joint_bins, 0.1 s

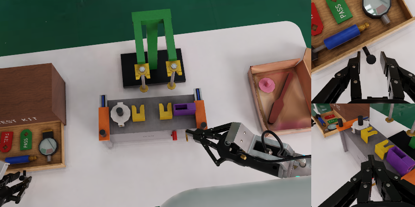R joints 51 -37 -42 76 -45 -44 -7, 443 -80 208, 45 78 -42, 87 -50 1, 0. L joints -72 15 83 -76 68 24 -46, 382 418 53, 43 -20 -88, -42 -91 0, 35. Camera 253 27 980, 34 -3 -94, -8 -100 0

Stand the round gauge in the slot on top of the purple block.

128 128 128 128 128 128 128 0 126 125 128 125 130 130 125 90
